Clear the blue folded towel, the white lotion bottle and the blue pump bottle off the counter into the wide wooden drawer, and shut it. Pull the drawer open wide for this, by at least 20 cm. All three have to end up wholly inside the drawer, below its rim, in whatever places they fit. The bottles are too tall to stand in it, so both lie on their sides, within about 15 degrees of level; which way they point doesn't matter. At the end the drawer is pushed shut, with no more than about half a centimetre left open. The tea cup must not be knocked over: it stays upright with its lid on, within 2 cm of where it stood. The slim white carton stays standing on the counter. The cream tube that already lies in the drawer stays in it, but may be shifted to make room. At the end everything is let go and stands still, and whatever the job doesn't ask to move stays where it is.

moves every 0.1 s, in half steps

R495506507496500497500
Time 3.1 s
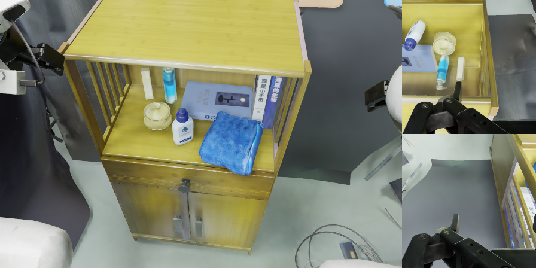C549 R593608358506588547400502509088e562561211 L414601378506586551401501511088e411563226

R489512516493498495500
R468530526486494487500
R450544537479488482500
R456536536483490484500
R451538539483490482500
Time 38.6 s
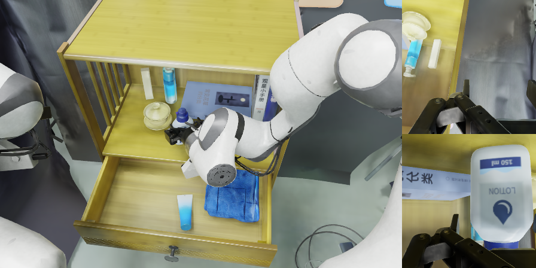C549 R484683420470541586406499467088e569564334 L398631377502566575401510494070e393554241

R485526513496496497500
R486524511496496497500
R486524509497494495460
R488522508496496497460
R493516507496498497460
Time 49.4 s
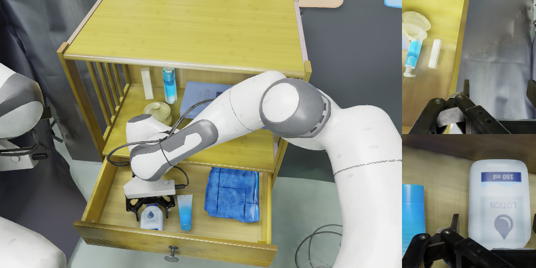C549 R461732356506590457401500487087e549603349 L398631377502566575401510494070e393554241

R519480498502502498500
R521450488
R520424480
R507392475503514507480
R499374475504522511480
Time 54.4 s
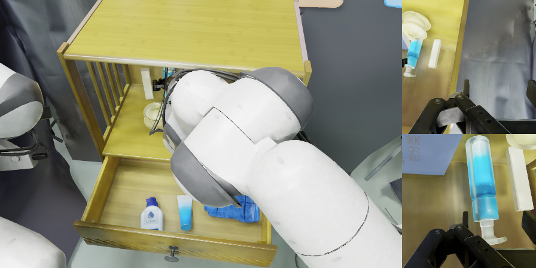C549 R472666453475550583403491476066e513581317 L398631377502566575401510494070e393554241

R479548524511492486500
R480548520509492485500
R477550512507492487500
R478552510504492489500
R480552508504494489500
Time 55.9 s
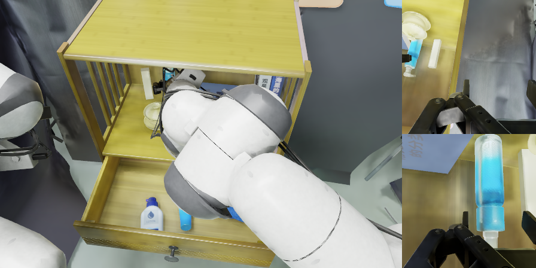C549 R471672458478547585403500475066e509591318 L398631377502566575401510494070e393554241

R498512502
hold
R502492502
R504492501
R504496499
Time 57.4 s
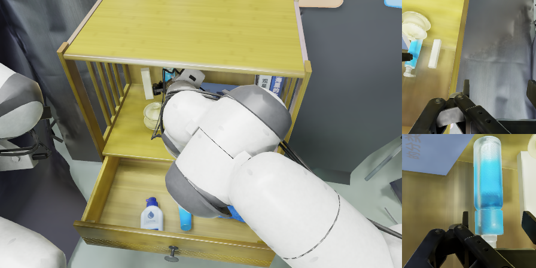C549 R471672458477547585404500474066e510592319 L398631377502566575401510494070e393554241

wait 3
R495502507502500500500
R489504516504500503500
R480514541
R471524564
R472534582
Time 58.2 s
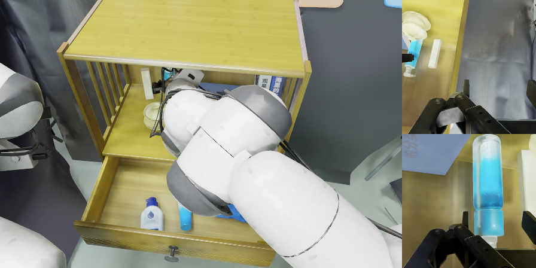C549 R470673461477547585403500474066e510594321 L398631377502566575401510494070e393554241

R474542589
R478540571
R481540555502498500500
R483540544
R482530531
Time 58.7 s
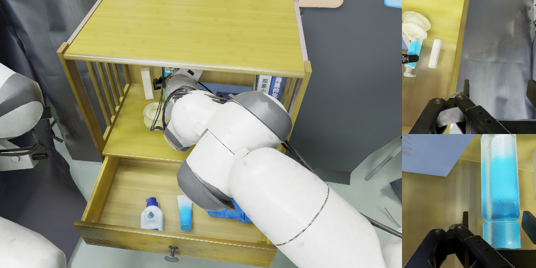C549 R469677470478548585403500474066e513602327 L398631377502566575401510494070e393554241

R483524523
R484520517
R483520513
R486518511500500502460
R486518511500500502460
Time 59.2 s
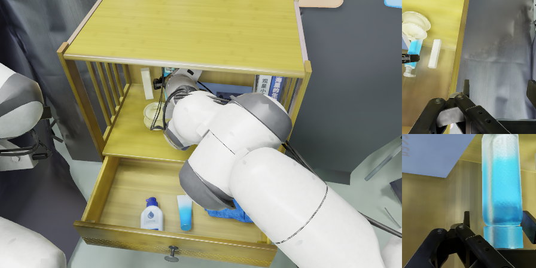C549 R469678472478548585403501474059e514604328 L398631377502566575401510494070e393554241

R486514511502500502460
R488506510502500502460
R490500508502500502460
R495500503502500502460
R498500500500500500460
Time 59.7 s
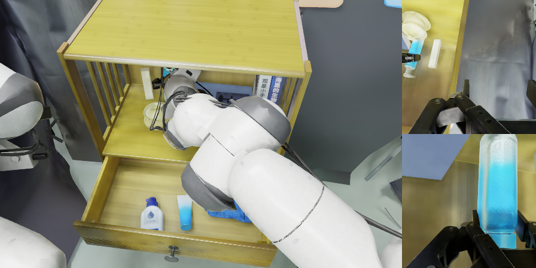C549 R467679473477547585403500474044e514606329 L398631377502566575401510494070e393554241

R500500498500500500460
R504494493498502498490
R506488489496502497490
R506474489
R506462489
R504458493498500498490
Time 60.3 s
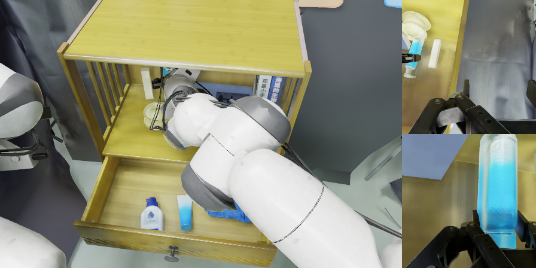C549 R467679473477548585403500474044e514606329 L398631377502566575401510494070e393554241

R501454496502500500490
R503458496
R505464495
R503468494
R504468493
R504468493
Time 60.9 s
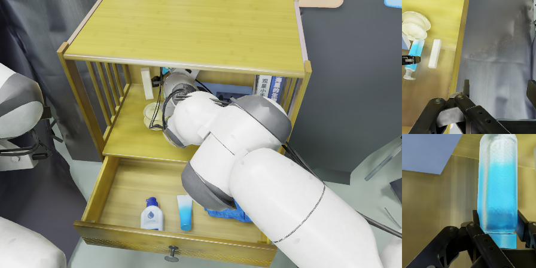C549 R467677474477547585403500474044e514605329 L398631377502566575401510494070e393554241

R504468493
R504472493
R506482491
R506492491
R506500491
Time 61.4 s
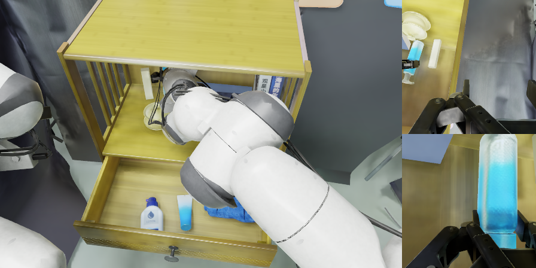C549 R467673473477547585403499474044e514602328 L398631377502566575401510494070e393554241

R503504494
R502504498
hold
hold
R497496504
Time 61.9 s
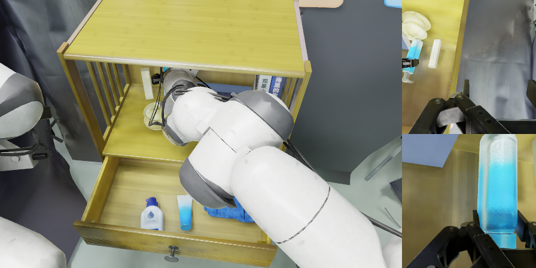C549 R468674472477547585403500474044e514601328 L398631377502566575401510494070e393554241

R497498504
R497498504
R499498504
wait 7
R498500502
R496502501
R496502501
R498502502
R498504502
R500504500
R500504500
R508504491496504499490
R518504481494506499490
R532492460496510501490
R547478436495516503490
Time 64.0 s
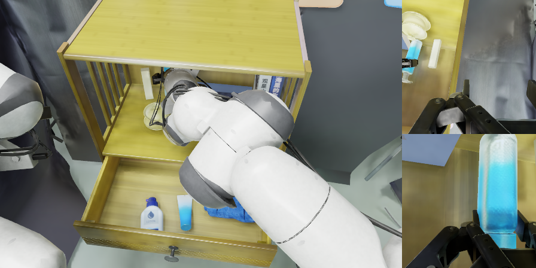C549 R469673472478547586403500475044e513600327 L398631377502566575401510494070e393554241

R546470432497516504490
R552460421497518506490
R560452412497520506490
R571448406496522507490
R563458421497520506490
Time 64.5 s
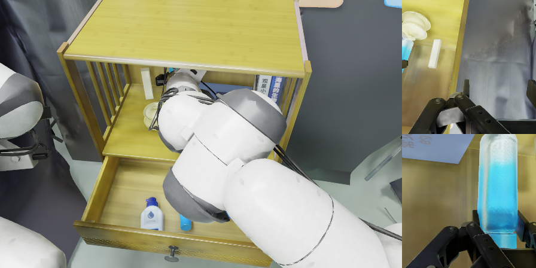C549 R475667462484545588402499483044e508592317 L398631377502566575401510494070e393554241

R562462414493520507490
R561462408492522509490
R565458399492524511490
R556464411492520511490
R542480400484518511490
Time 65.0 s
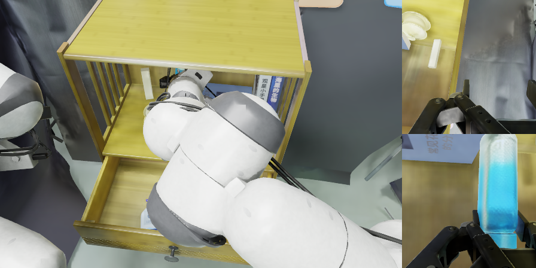C549 R481661451491546588400497491044e504584305 L398631377502566575401510494070e393554241

R531494394477518512490
R525500383471520515490
R522500396473518513490
R508512398469514512490
R499526402465512511490
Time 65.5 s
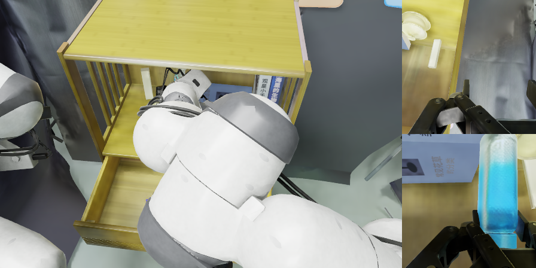C549 R480662436494557582400492498044e505575295 L398631377502566575401510494070e393554241

R491536400463512513490
R494530417469510512490
R486534418467508512490
R480542417465508513490
R471548411461508513490
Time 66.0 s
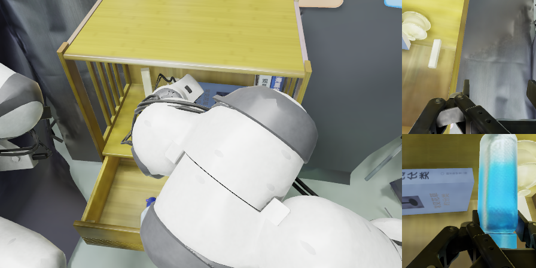C549 R475670424493570571401489501044e507569291 L398631377502566575401510494070e393554241

R482534427469508512490
R480532427467508512490
R478536424465508511490
R472544415461510511490
R480530435469508510490
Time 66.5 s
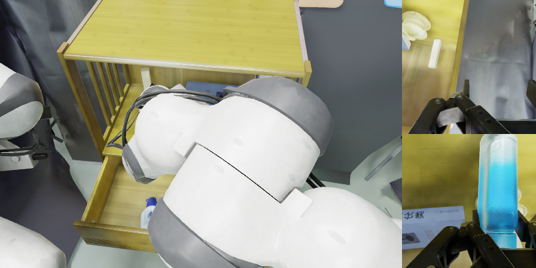C549 R468678413492581558401487504044e510565291 L398631377502566575401510494070e393554241

R476530434469508510490
R475534430466510510490
R470542423461510511490
R463546419459510510490
R461550421459512510490e513494517
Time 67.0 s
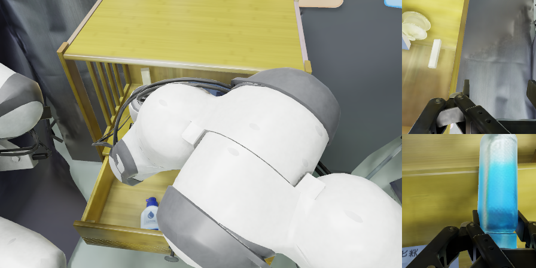C549 R461686401490590542402485509044e512564293 L398631377502566575401510494070e393554241

R463546428462512509490
R461548429460512508490
R461552429458512508490
R469546441462512505490
R466550442460512504490
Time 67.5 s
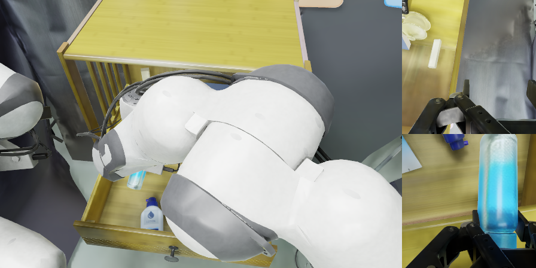C549 R453694389487597521403483517044e513565297 L398631377502566575401510494070e393554241

R463558440458514504490
R469550449465514503490
R465556450463516503490
R461560448456518504490
R456564444450522504490
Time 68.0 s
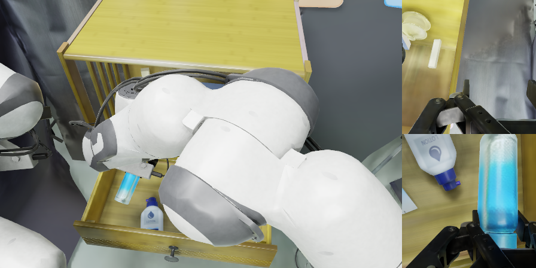C549 R446702380484599500405485526044e511570302 L398631377502566575401510494070e393554241

R453566448449524502490
R450568452447526502490
R448568453447526502490
R442572452445528501490
R443574450445526501490
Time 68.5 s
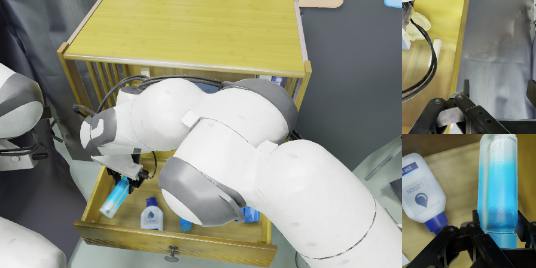C549 R437713372479594472409492540044e509582312 L398631377502566575401510494070e393554241

R455558461457522500490
R471562472470516498490
R482560478480512496490
R488556477484508497490
R492550478486508497490
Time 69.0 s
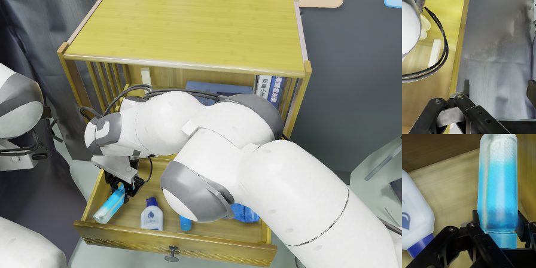C549 R433723370476589462411496546044e508594319 L398631377502566575401510494070e393554241

R494542478489508496490
R496534479489506496490
R500526480491506496490e502520511
R505524476491506494490
R511522478493506495490
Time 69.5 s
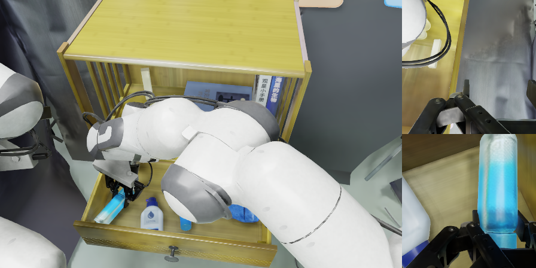C549 R432728369475588460411496546044e508598320 L398631377502566575401510494070e393554241

R514524480493506493490
R516524481496504491490
R514522480496504491490
R512518482498504491490
R512514482498504491490
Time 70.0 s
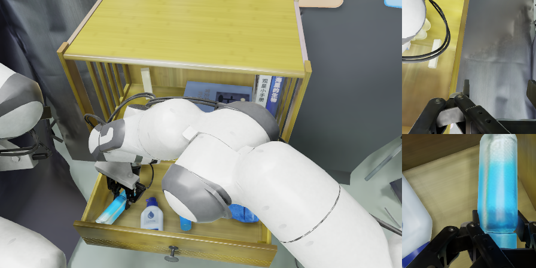C549 R433730368475588459412497547044e508599321 L398631377502566575401510494070e393554241

R510512482498504491490
R512512482496504491490
R512512482496504491490
R511512484497504493490
R509508485497502493490
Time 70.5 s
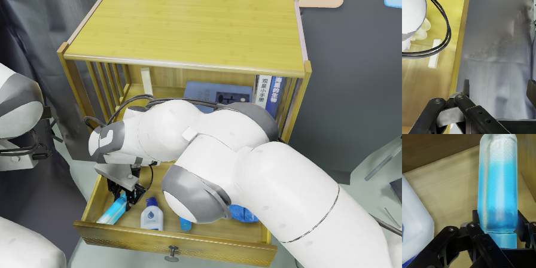C549 R434731367477588459412499548044e508599321 L398631377502566575401510494070e393554241

R508502489
R505498493
R503496496
R502496498
R504496499
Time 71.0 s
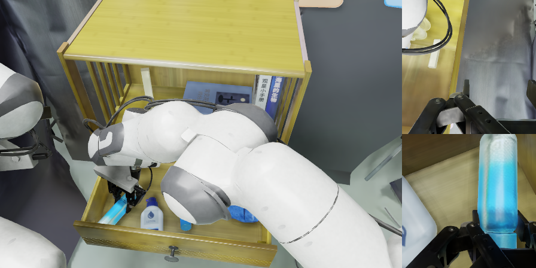C549 R434732366478588459412501548044e508599320 L398631377502566575401510494070e393554241

R504496499
R504496499
R502496498
R502496500
R502496500
R500496500
R500496500
R500496500
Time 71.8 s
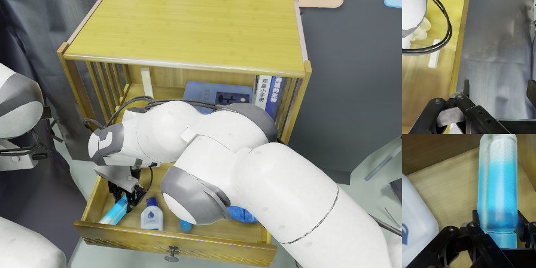C549 R434732366478588459412501548044e508599320 L398631377502566575401510494070e393554241

hold
hold
hold
hold
hold
R500500498500500502517
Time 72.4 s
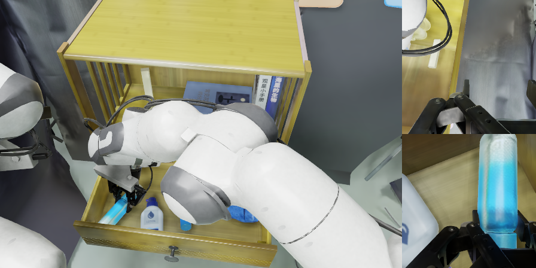C549 R434731366478588458412501548044e508599320 L398631377502566575401510494070e393554241

R500498498500500502517
R498498500500500502517
R498498500500500502511
R508492491500500500500
R519486485
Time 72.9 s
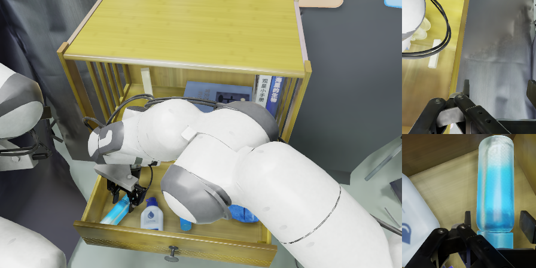C549 R435730366478588458412501548061e508597320 L398631377502566575401510494070e393554241

R524456480502500498500
R527426479
R533396476509496498460
R541376469513492498460
R563374457520484494460
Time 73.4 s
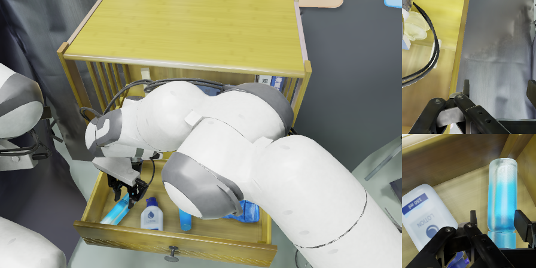C549 R439715362480589460411501546045e511583314 L398631377502566575401510494070e393554241

R580378446524478491460
R596388437531474486460
R602394428536472485469
R588414424537474487478
R573430421539478489487e579392410
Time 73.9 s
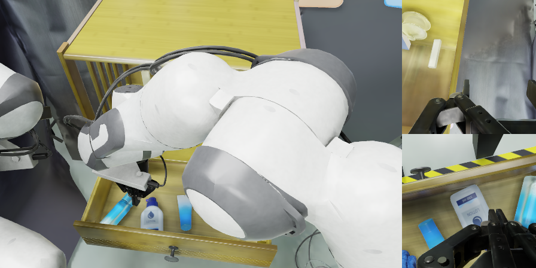C549 R454695351495596474405503530002e520559298 L398631377502566575401510494070e393554241

R555448427536484491500
R547468428538484493500
R541482428539484498500
R530490439535486499500
R532506441533482500500
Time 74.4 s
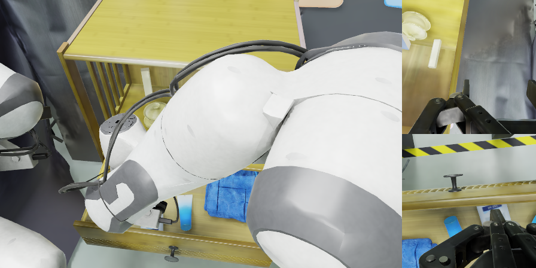C549 R464691336503600494402504518000e530547285 L398631377502566575401510494070e393554241

R535518446530480502500
R539528449528478503500
R538540452524476503500
R533548458522476502500
R522546470518480502500
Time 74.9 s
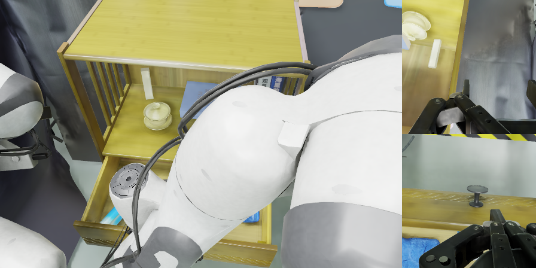C549 R475699323505599509400505503000e532545280 L398631377502566575401510494070e393554241

R507550485514486503500
R492554500508490502500
R483564523506494503500
R478574539504494503500
R480562569
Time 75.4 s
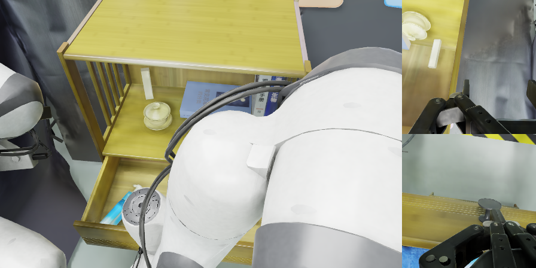C549 R479708320506599511400506497000e527548280 L398631377502566575401510494070e393554241

R479548598502496500500
R475532605
R472522611
R472518609
R473516617
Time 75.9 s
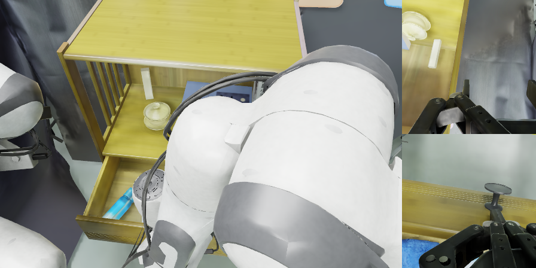C549 R481711334506599511400507496000e523552287 L398631377502566575401510494070e393554241

R475516626
R476516632
R476518632
R476518632
R474518633
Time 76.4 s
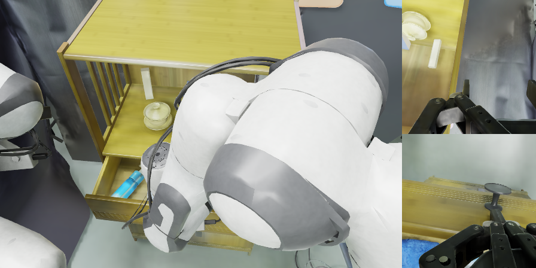C549 R483711352506599511400507496000e523555296 L398631377502566575401510494070e393554241

R474518631e486546573
R474516631501500504500e490546573
R478516634
R480514633
R480514631
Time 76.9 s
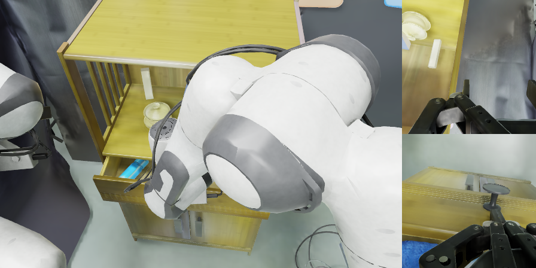C549 R484712369506599510400506497000e524558305 L398631377502566575401510494070e393554241

R481514629506500503500
R482512625
R482510621
R485508607
R487504595506500503500
